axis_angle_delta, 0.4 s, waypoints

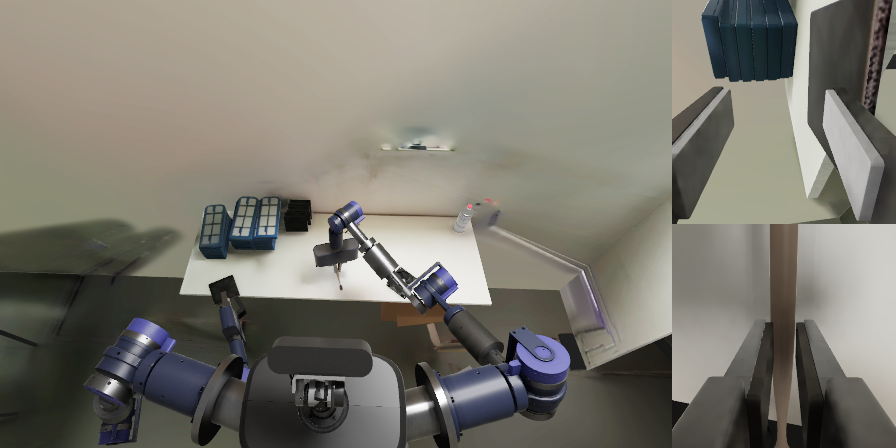R 487 5 60, 0 -1 -100, 26 -97 1, 9. L 359 412 47, 90 41 -14, -13 -5 -99, 40. Camera -150 -33 1322, 56 3 -83, 4 -100 -1

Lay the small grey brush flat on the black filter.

right position: 0.0 0.0 0.0; rotation: 0.68 -0.53 0.51 0.6; gripper: 0.0
left position: -1.0 -0.7 -0.7; rotation: 0.32 -0.89 0.32 2.9; gripper: 4.0
